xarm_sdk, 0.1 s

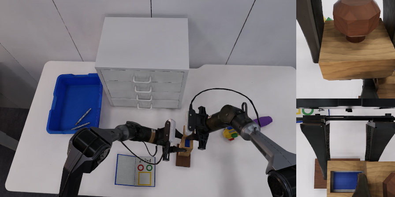R 292 -121 167, 5 49 -87, 100 -10 0, 46. L 256 -99 122, -9 -91 -40, -99 10 0, 46. Camera 1 7 1014, 46 4 -89, 2 -100 -4
right.set_servo_cartesian([291.9, -120.9, 166.7, -179.9, -29.8, 84.5])
right.set_gripper_position(391)
left.set_servo_cartesian([255.8, -98.9, 122.3, 180.0, -66.3, -95.9])
left.set_gripper_position(392)

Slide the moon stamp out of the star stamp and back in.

right.set_servo_cartesian([270.5, -117.7, 165.7, -178.1, -30.1, 83.3])
right.set_gripper_position(3)
left.set_servo_cartesian([256.6, -98.9, 122.3, 180.3, -66.3, -96.3])
left.set_gripper_position(0)
